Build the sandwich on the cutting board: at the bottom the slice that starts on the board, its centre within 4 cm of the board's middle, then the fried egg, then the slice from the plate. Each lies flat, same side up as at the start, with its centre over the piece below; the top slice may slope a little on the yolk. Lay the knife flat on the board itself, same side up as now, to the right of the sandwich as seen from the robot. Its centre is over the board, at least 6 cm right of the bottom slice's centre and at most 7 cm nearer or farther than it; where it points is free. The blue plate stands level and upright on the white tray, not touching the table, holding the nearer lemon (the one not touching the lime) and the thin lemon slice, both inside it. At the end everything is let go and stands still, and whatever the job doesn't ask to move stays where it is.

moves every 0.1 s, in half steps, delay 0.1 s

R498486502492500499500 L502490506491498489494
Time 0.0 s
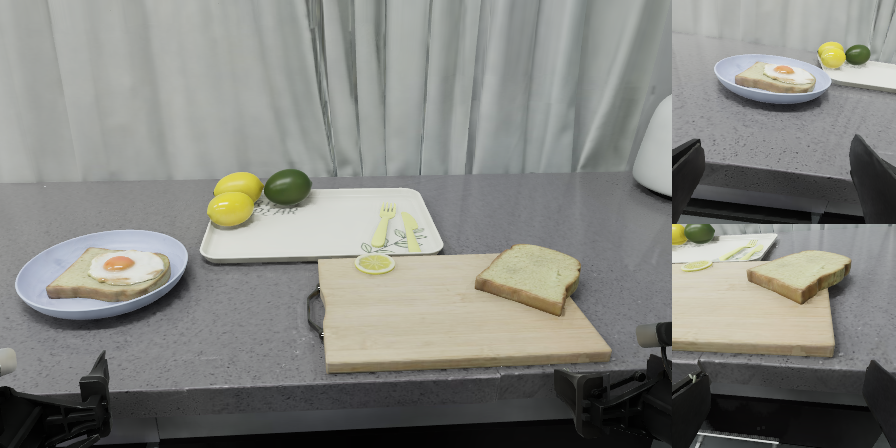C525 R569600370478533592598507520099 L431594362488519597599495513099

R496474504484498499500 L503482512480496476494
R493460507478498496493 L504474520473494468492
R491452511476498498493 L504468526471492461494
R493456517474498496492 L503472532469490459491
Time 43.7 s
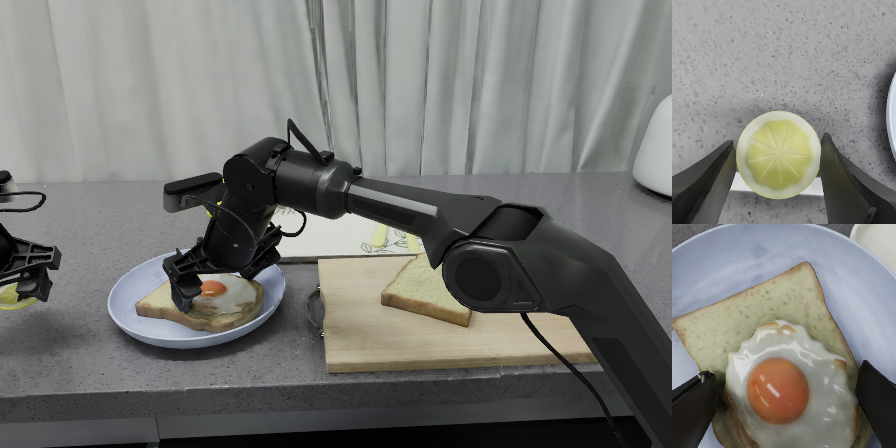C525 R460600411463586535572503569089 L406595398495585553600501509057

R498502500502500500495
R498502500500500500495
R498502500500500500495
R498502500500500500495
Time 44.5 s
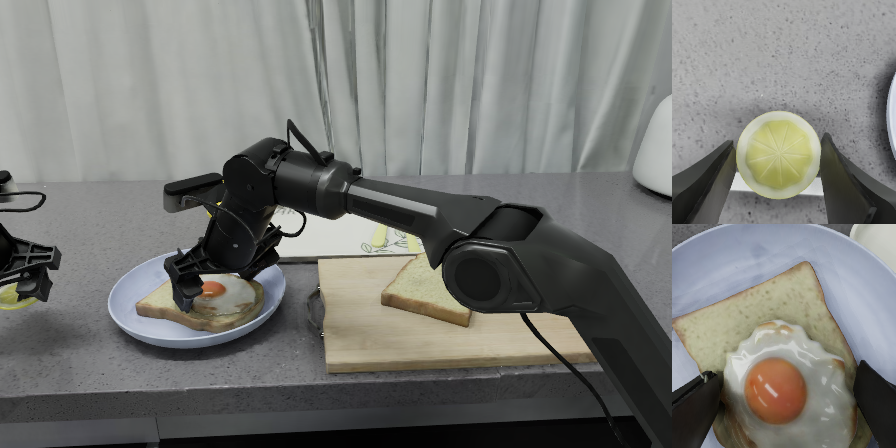C525 R460600411464586535573503569086 L406595398495585553600501509057

R502476500
R504452498
R526438498500494500500
R546424498502490500500
R566424503504484502500
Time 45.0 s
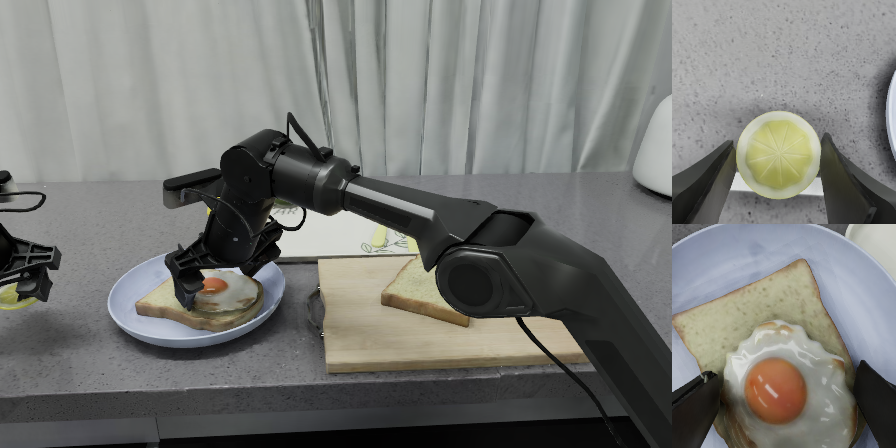C525 R463597411466588533572501570086 L406595398495585553600501509057

R580424505503482506500
R564436503503484508500
R562448503505484510500
R566460501503482508500
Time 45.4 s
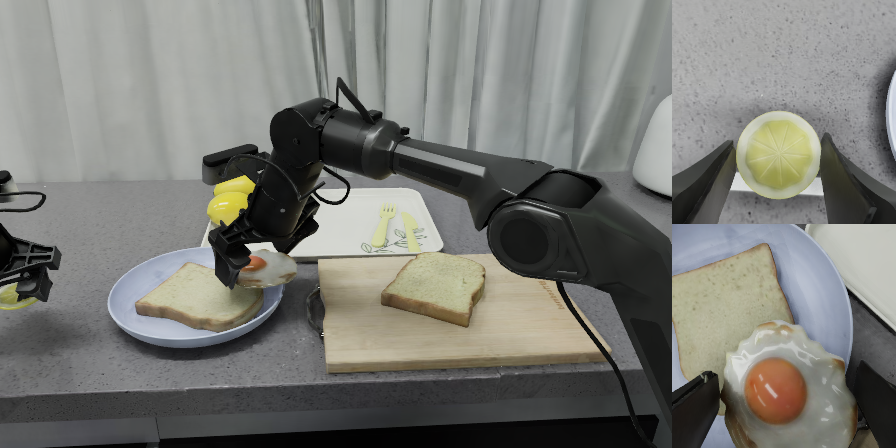C525 R475591413465588531567500574086 L406595398495585553600501509057

R574466498503480508500
R580468503503480508500
R580472503503478508500
R578476502503478508500
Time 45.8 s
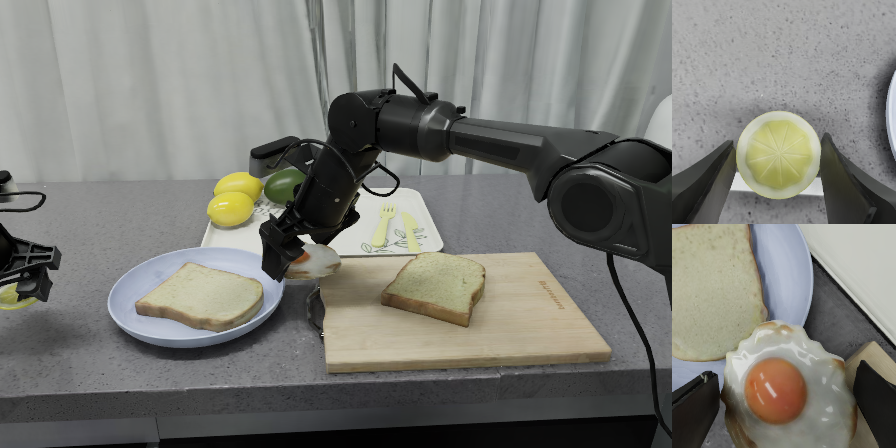C525 R489589414463589527559500581087 L406595398495585553600501509057

R550478500501484508500
R550482498501484510500
R558484499499484508500
R570488498499480508500
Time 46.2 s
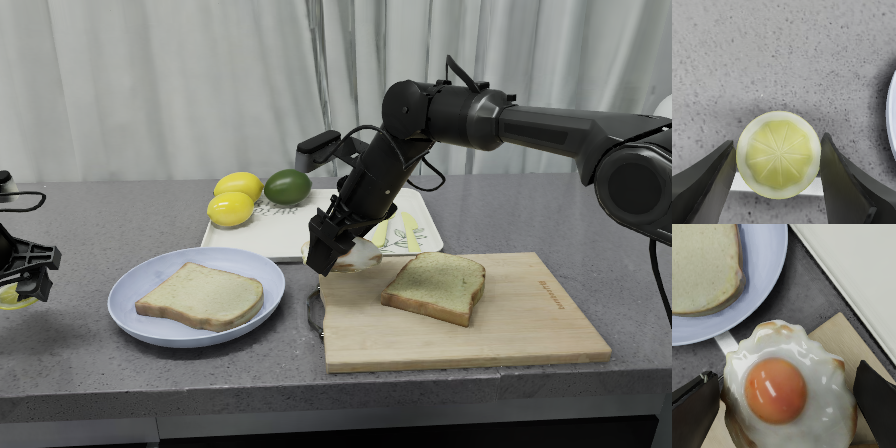C525 R502588415460588524550499587087 L406595398495585553600501509057

R550486498499486508500
R551492492497484508500
R557496491495482508500
R569500490493478507500
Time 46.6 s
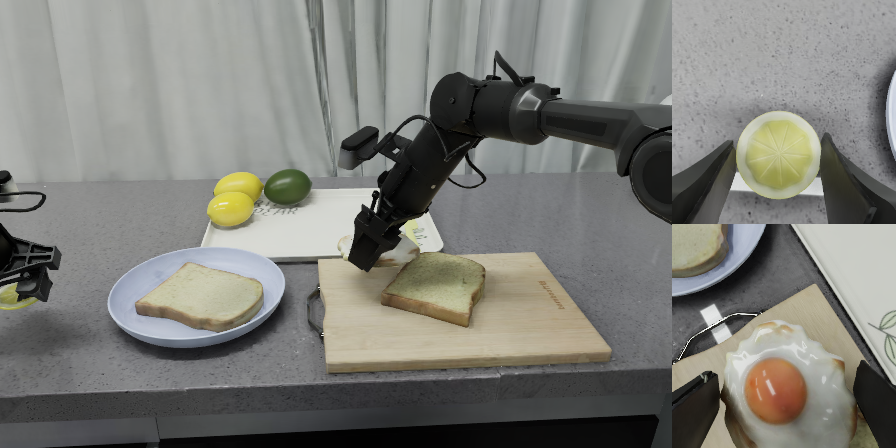C525 R512587417458588523544498590087 L406595398495585553600501509057

R545498490493484507500
R537504489493486507500
R533508487493488509500
R535512487491488509500
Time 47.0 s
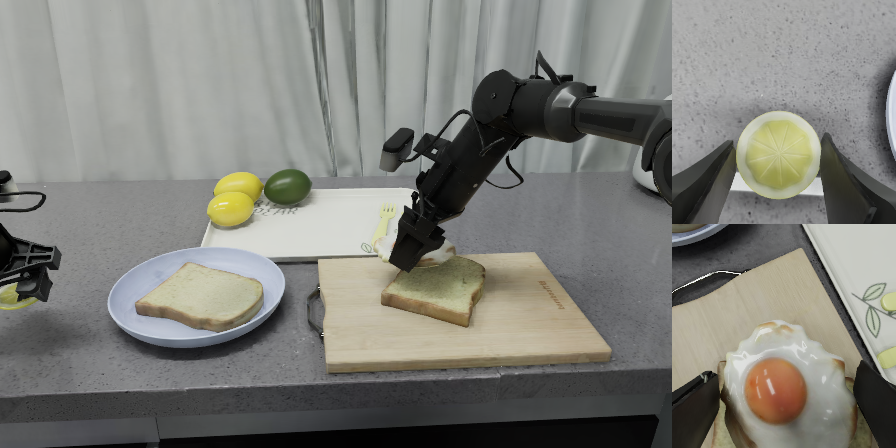C525 R524588418457588520537497593087 L406595398495585553600501509057

R527508486491490509500
R513512485491492509500
R501516484491494511500
R495516484491494511500
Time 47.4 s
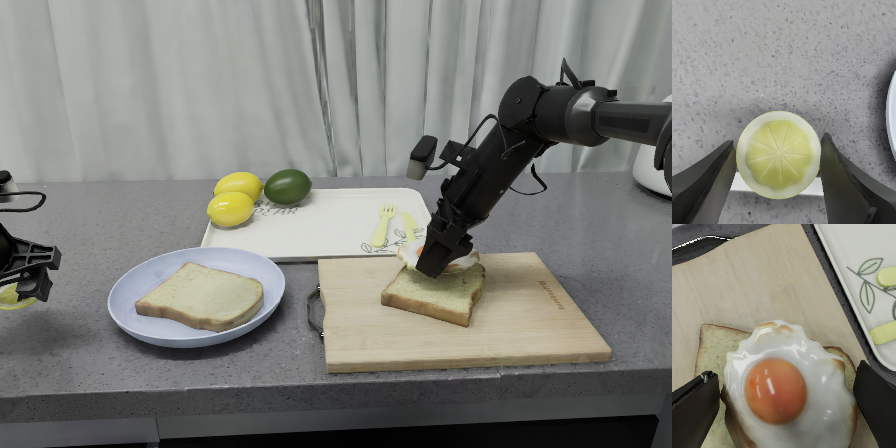C525 R531591419457589517533498594087 L406595398495585553600501509057

R491514487493496511500
R491512489493498511500
R489510491493500511500
R487510491493500513500
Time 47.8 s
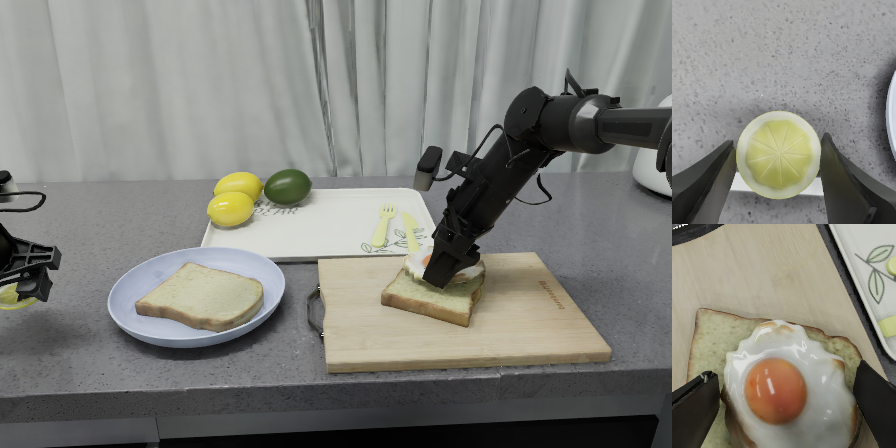C525 R533594418457589517531498595087 L406595398495585553600501509057

R483512491493500513500
R483508489493500513500
R483506489493500511500
R483502489491500511514
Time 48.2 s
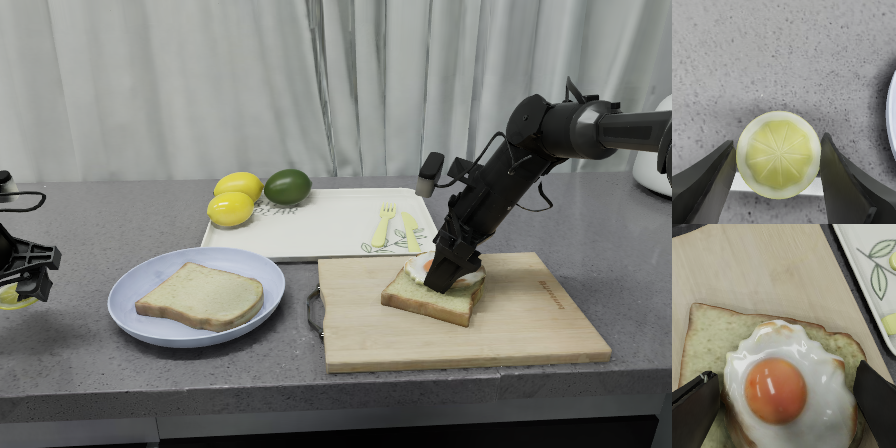C525 R533596418457588517531497595087 L406595398495585553600501509057

R483500489491500511513
R481500488491500511508
R481500486491500511500
R485500489491498509500
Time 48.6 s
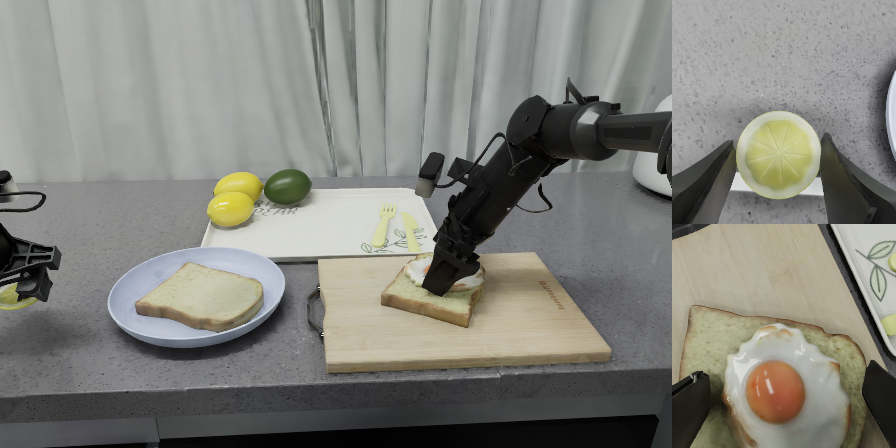C525 R532595418455588517532498595098 L406595398495585553600501509057

R489502489494498505500
R495504492494498503500
R498504498
R500504498
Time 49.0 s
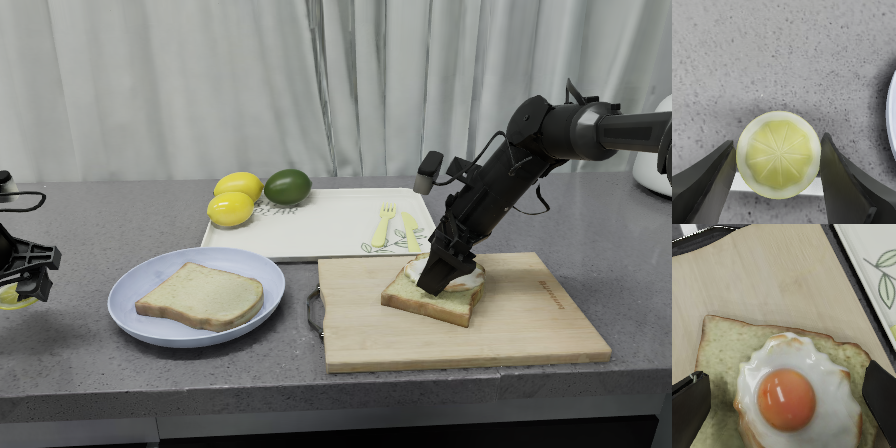C525 R531595417452587514531501595098 L406595398495585553600501509057

R500504500
hold
hold
hold
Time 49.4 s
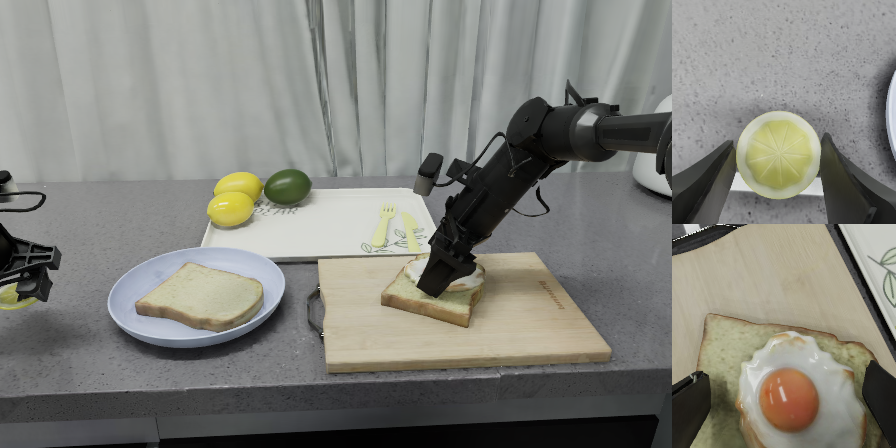C525 R531596417452587514531502595098 L406595398495585553600501509057

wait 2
R500486502
R502474504
R484448501
R470428498
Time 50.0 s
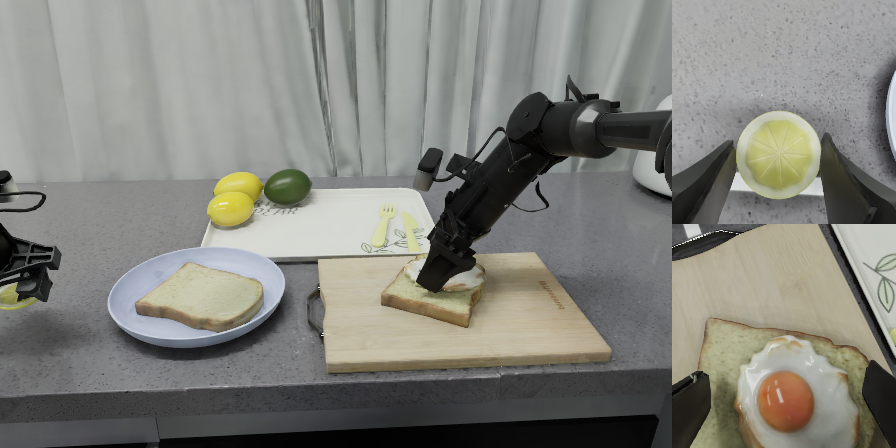C525 R530592418451586514531502595098 L406595398495585553600501509057

R447442492500504500500
R427466482
R417488479500504500500
R441496489
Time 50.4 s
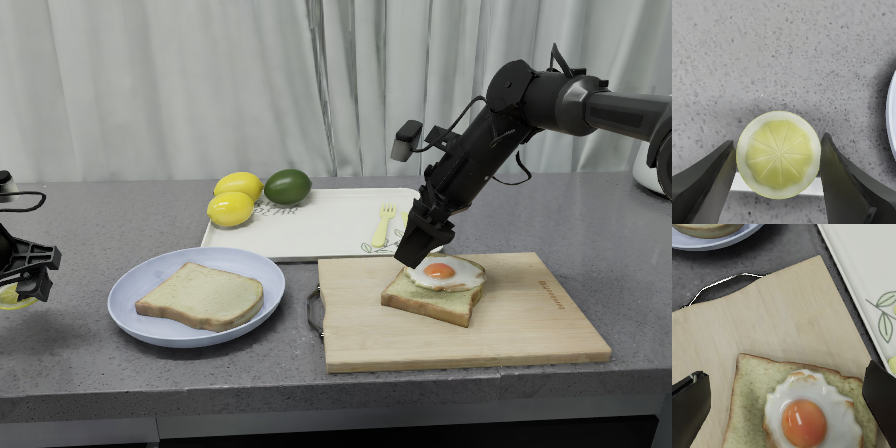C525 R521585415451586512531504595098 L406595398495585553600501509057

R440496495504506502500
R432492496504506502500
R418490495506508502500
R438490497506506502500
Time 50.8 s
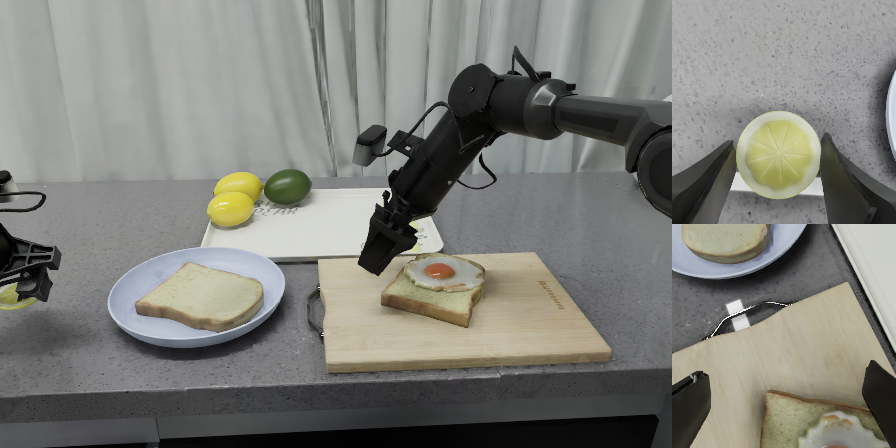C525 R510586412451587511531506595098 L406595398495585553600501509057

R438490497506506502500
R432490498508506503500
R418488495508506503500
R438488497508506503500
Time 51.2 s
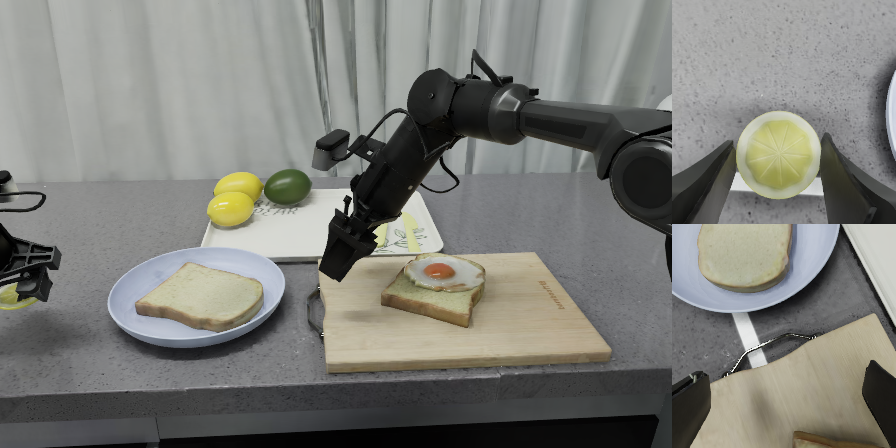C525 R499586409452587510532507594098 L406595398495585553600501509057

R438492499508506505500
R432496500510506505500
R426498502512506505500
R440494501512506505500
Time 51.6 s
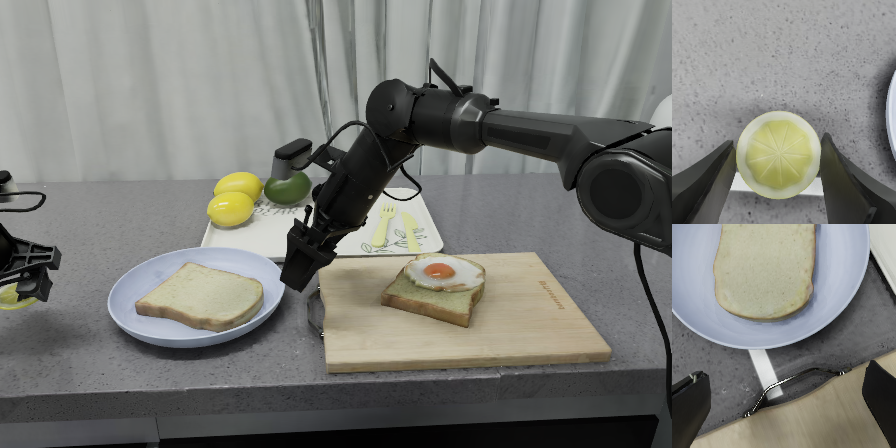C525 R487589406452587509533508594098 L406595398495585553600501509057

R448492502511506507500
R453490504511504507500
R457488509513504507500
R463486509513504507500
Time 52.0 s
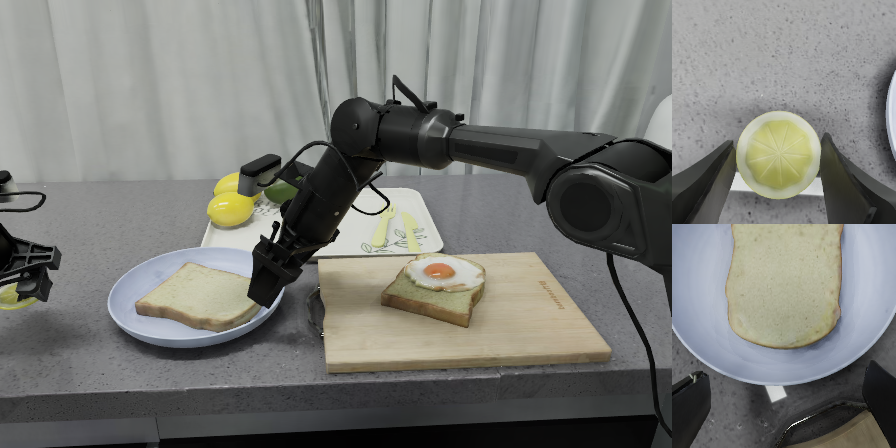C525 R481592404452587509534509594098 L406595398495585553600501509057

R467482509513504507500
R473478512513504507500
R475476512513504507500
R477474512513504507500
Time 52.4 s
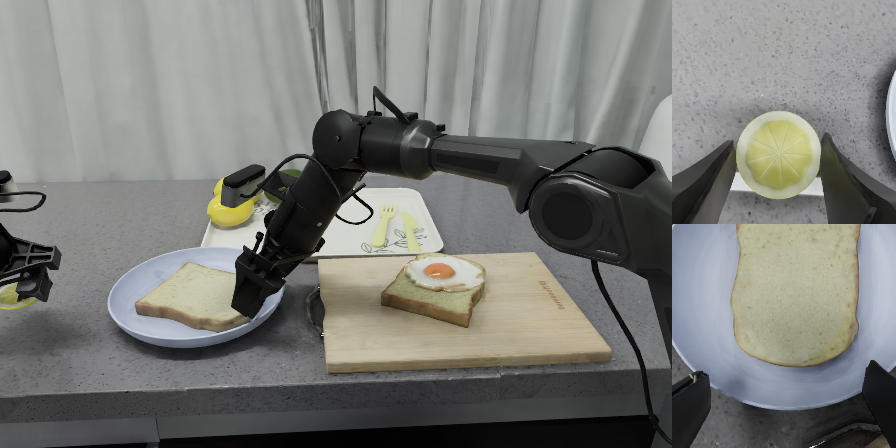C525 R476595403453588509534509593098 L406595398495585553600501509057

R477474510513504507500
R477472510513504507500
R481470512513504507500
R487468515513504509500
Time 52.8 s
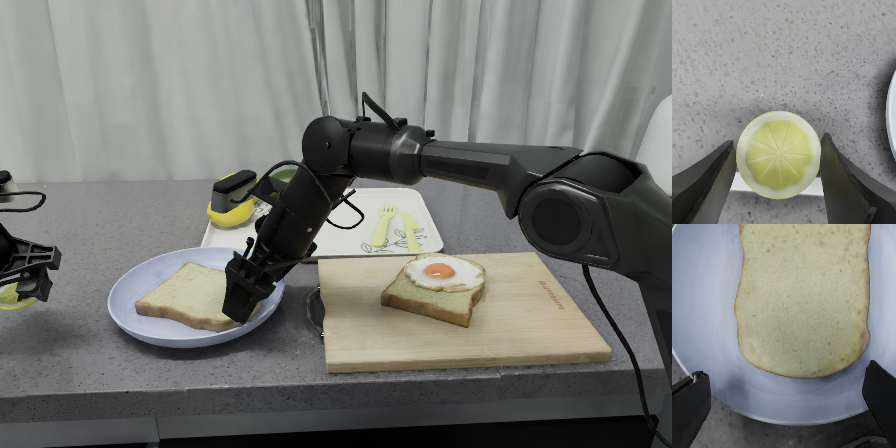C525 R474596403453588509535509593098 L406595398495585553600501509057

R491466515515502509500
R493466515515502507500
R493466513513502507500
R493466513513502507500
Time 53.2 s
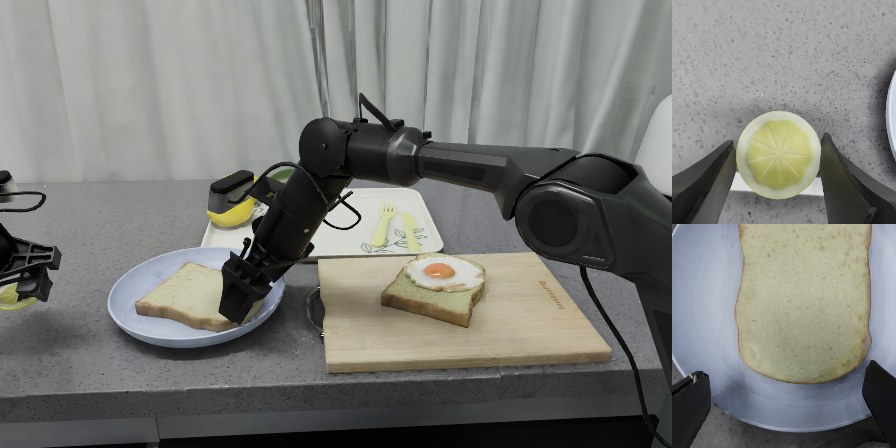C525 R473596403453588510535509593098 L406595398495585553600501509057

R495468512511502507500
R495472508509502507500
R498478504506502504500
R500486500
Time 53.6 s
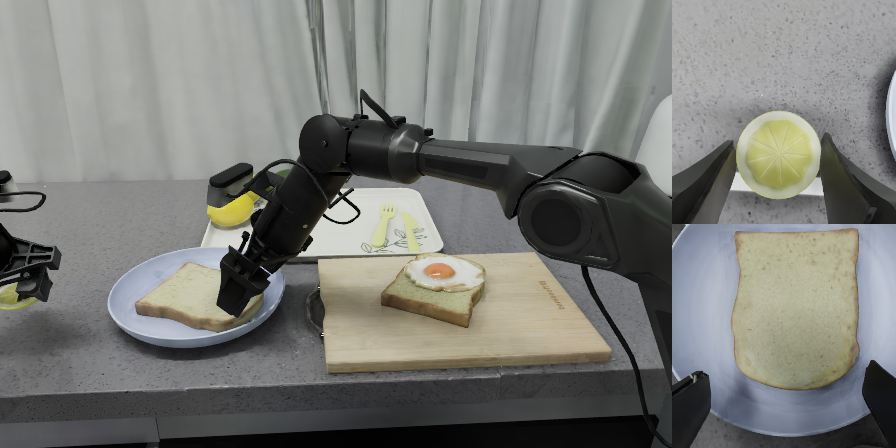C525 R472593404450586514535505593098 L406595398495585553600501509057

R500494500
hold
hold
hold
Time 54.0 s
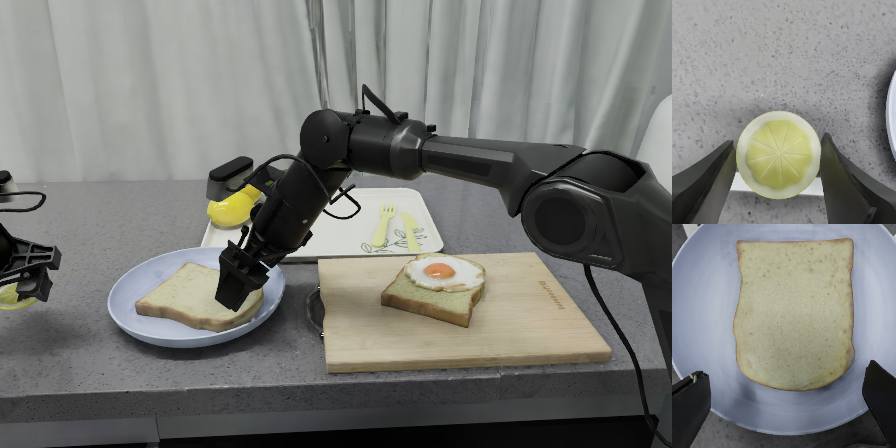C525 R472593405450585515536505593098 L406595398495585553600501509057

hold
R485508511502498500500
R472514520
R474518518
R487532509
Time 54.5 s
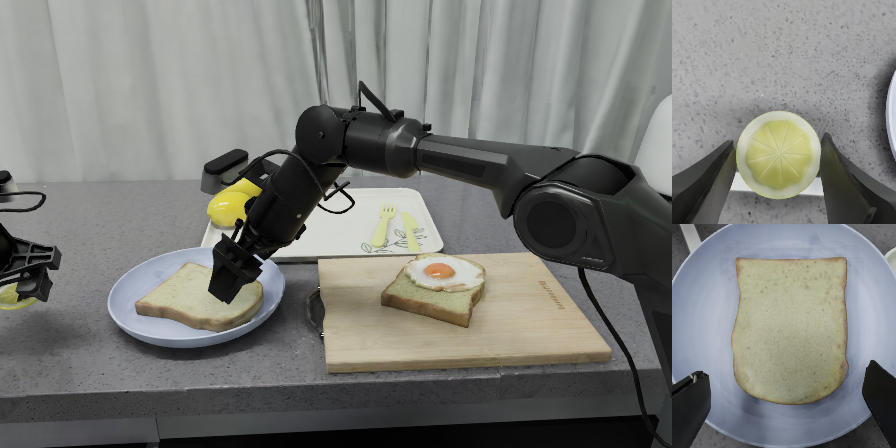C525 R469591407448584517535503594098 L406595398495585553600501509057

R498536502
R500536500
R500538500
R498540500
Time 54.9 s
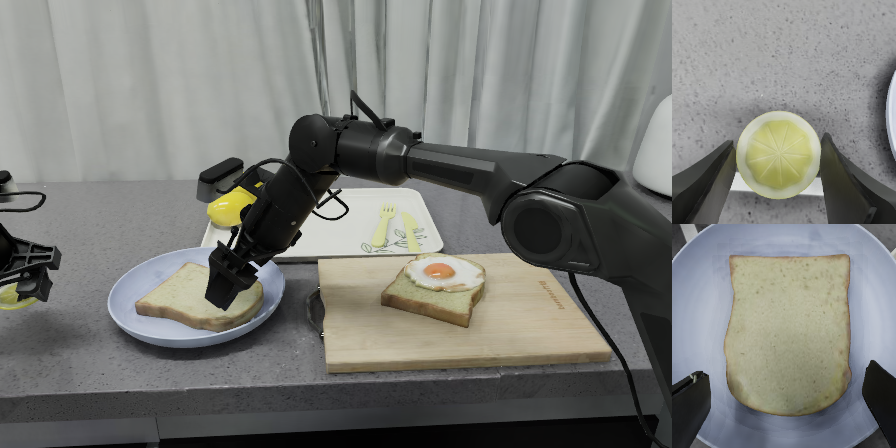C525 R469595407449585516536504593098 L406595398495585553600501509057

R498538500
R498532500
R498534498
R498534498
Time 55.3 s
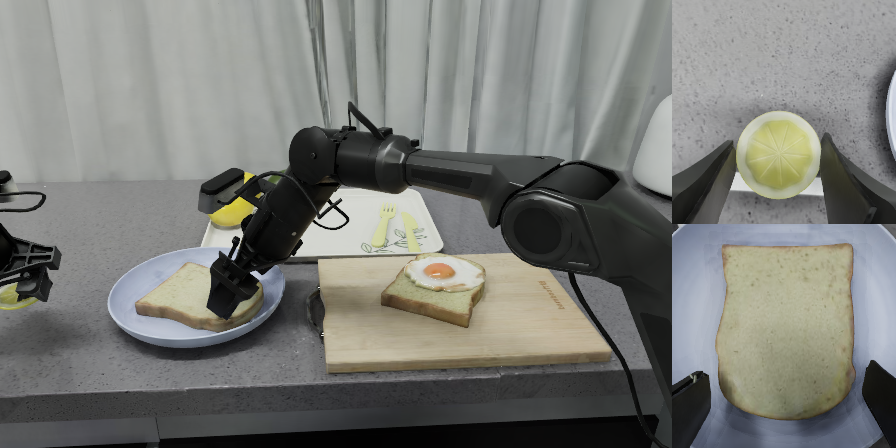C525 R469597408450585517536503593098 L406595398495585553600501509057

R498532498
R496530498
R496530498
R498528498
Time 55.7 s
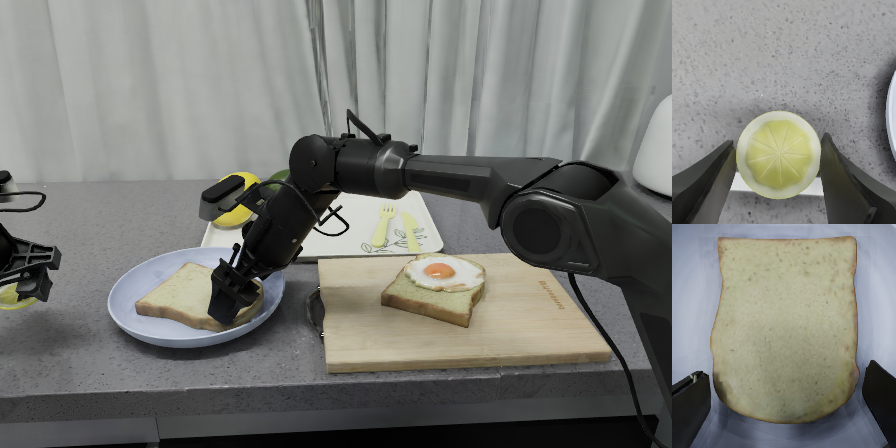C525 R469600408450585517536503593098 L406595398495585553600501509057

R498524496
R498520498
R498518498
R498518496
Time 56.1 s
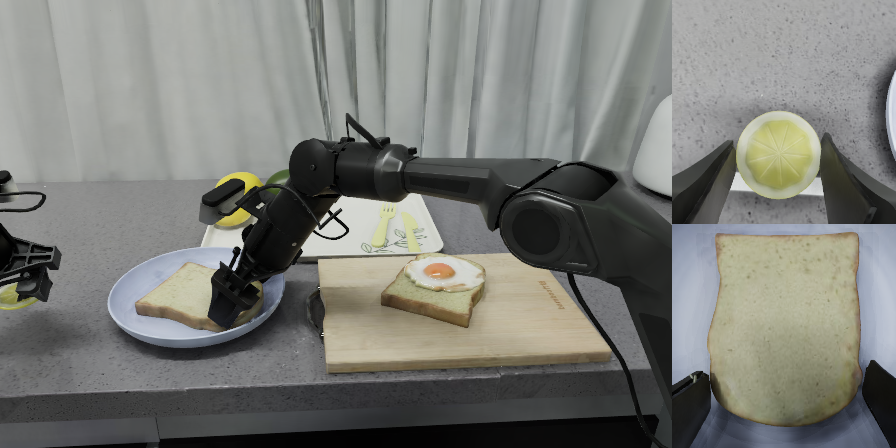C525 R469601408450585516536503593098 L406595398495585553600501509057

R498518496
R500516498
R500514498
R500510498
R502508498
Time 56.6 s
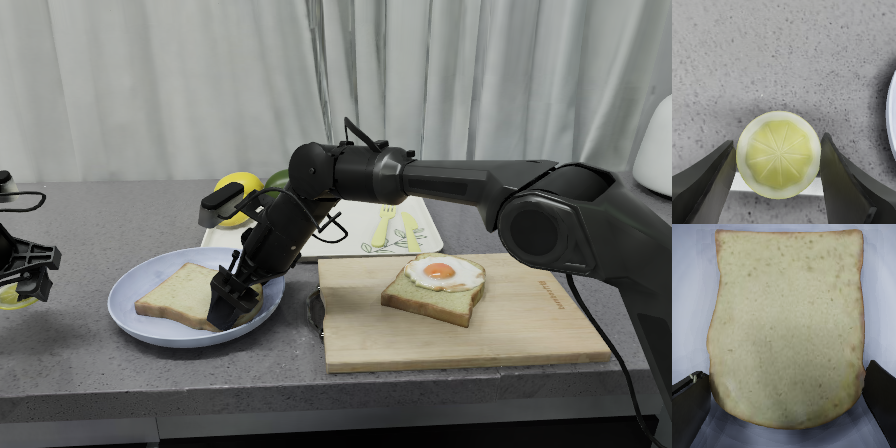C525 R468602408449585516535503594098 L406595398495585553600501509057

R502506498
R502504498
R502504498
hold
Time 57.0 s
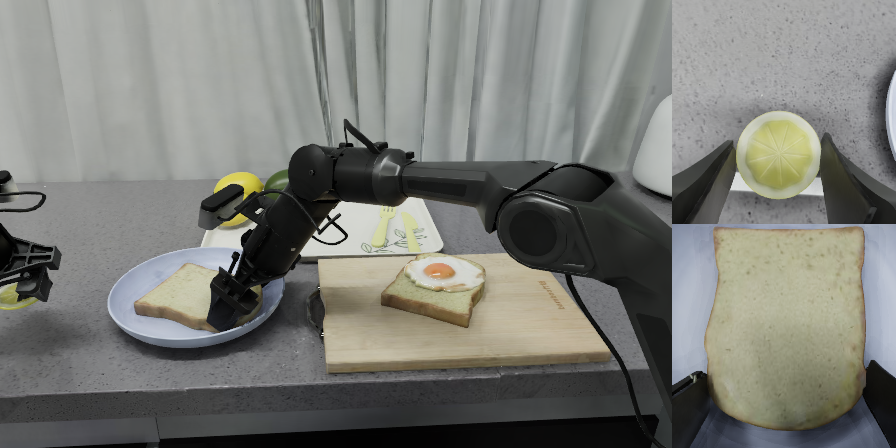C525 R468602407449585516535504594098 L406595398495585553600501509057

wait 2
R502502500500500498495
R502502500500500498495
R502502500500500498492
R502502500500500498492
R500500500500500498492
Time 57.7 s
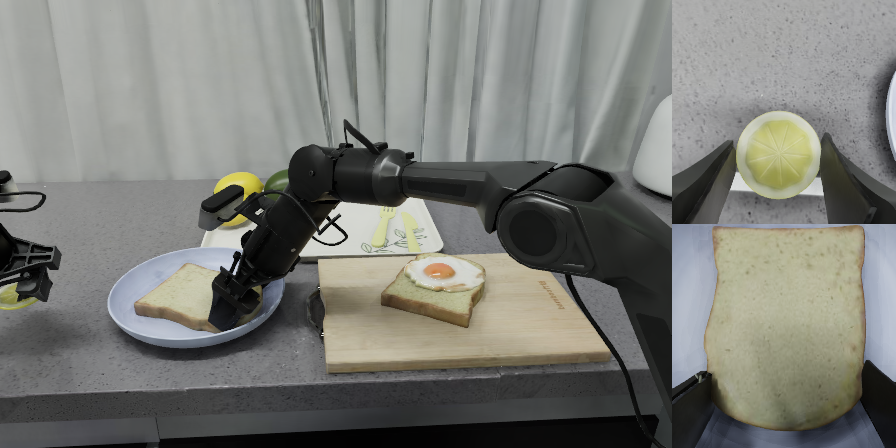C525 R468602407449585515535504594091 L406595398495585553600501509057

R502500500500500498492
R500500500500500500495
R500500500500500500495
R500500500500500500506
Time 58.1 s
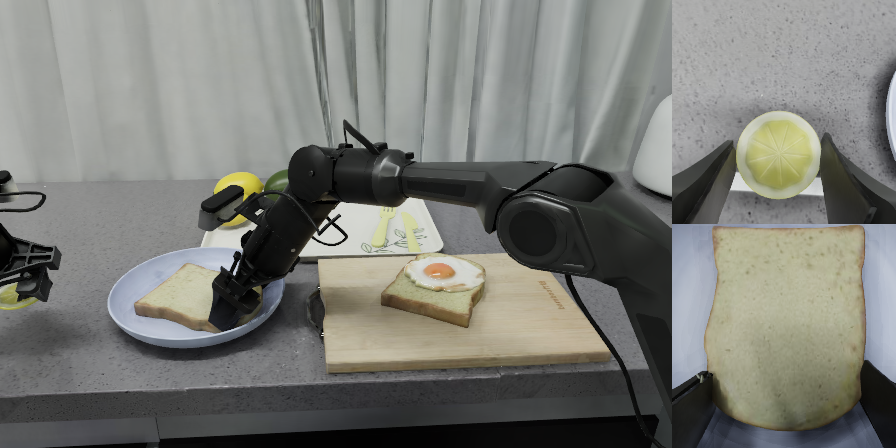C525 R468602407449585516535504594091 L406595398495585553600501509057

hold
hold
hold
R502478498 L521494510500502502500
R502454498 L543490518498506502500
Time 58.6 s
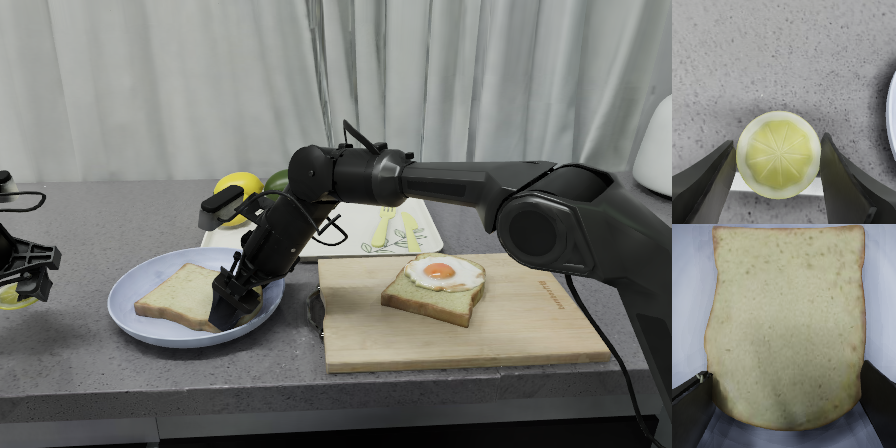C525 R468602407450585515535504594091 L406595398495585553600501508057

R502434498 L558488525498508502500
R502420500 L560484527500510502500
R518412503504502504500 L564484529498512502500
R536412505505504506500 L566486529498512504500
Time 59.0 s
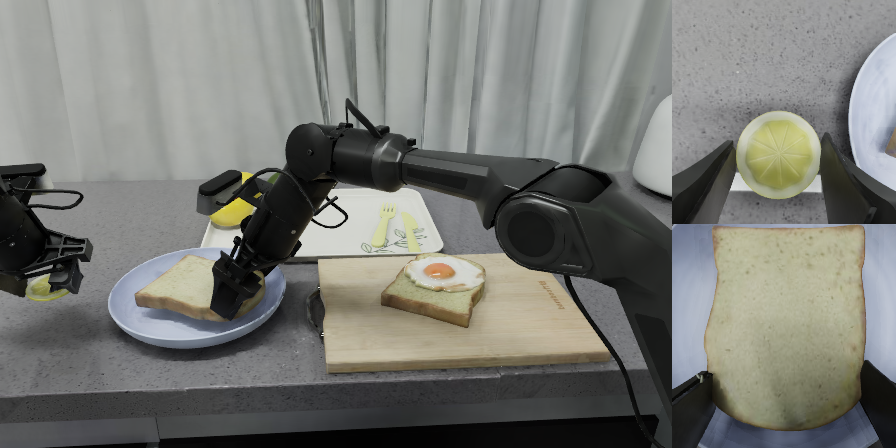C525 R470596406453587513535505594091 L417593402498585552600500503057

R556416505505506506500 L570492530496512504500
R571414510507508509500 L572498530496512504500
R557432509505506506500 L550498522496510504500
R562448507505506506500 L546498522496510504500
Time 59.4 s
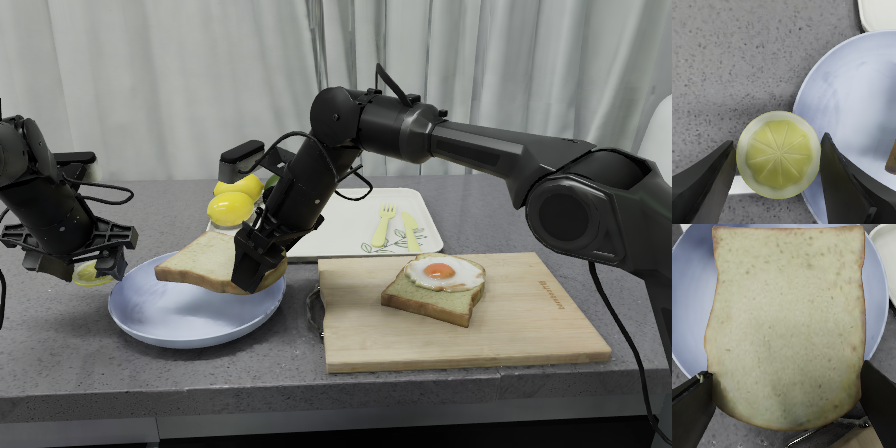C525 R478587407453587515538504593091 L427592406501586551600501497057

R570460506503506506500 L548498522496510504500
R572464506503506506500 L550498522496510504500
R573466510505506508500 L548500522498510504500
R575472510505508508500 L548500522498510506500
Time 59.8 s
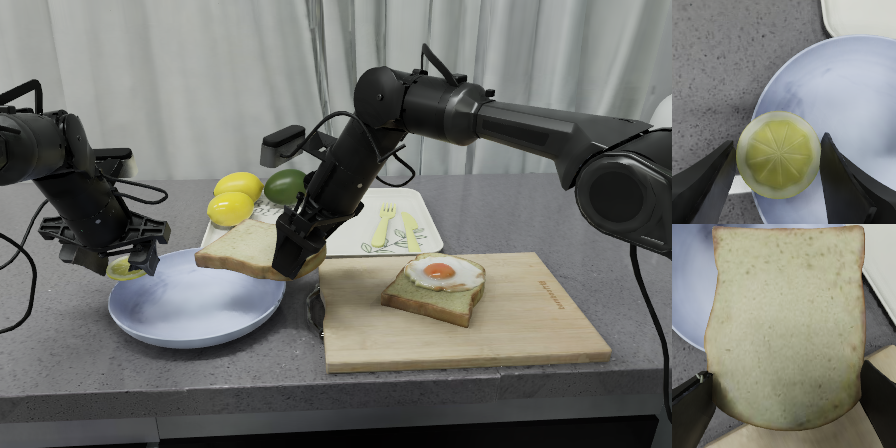C525 R492583407455588516541504591091 L437593411504587549600500491057

R577480510505508508500 L550500522498510506500
R579482511505508508500 L546500522498508506500
R579484511505508508500 L542502522500508504500
R579486511505508508500 L541504519500508504500
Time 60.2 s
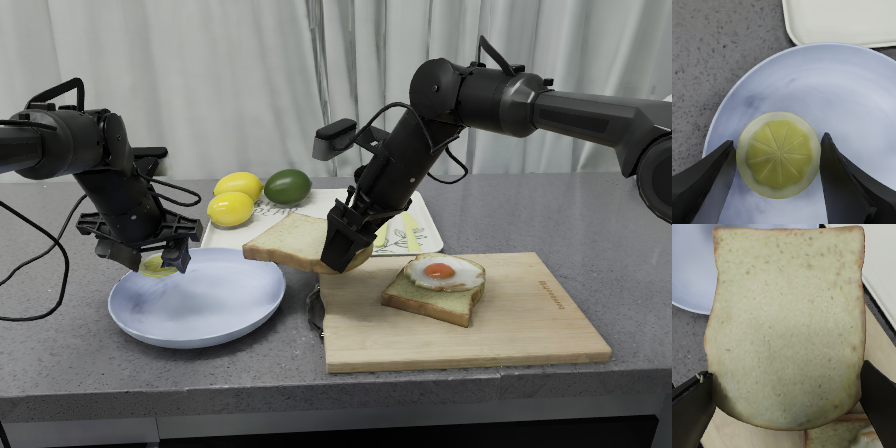C525 R507582408456588519545504589091 L446594414506588547599500487057

R549488510505506508500 L525500514502506506500
R549490510505506506500 L523500514502506506500
R559492511503506506500 L523502516503506506500
R573494512503508506500 L529506518504506504500
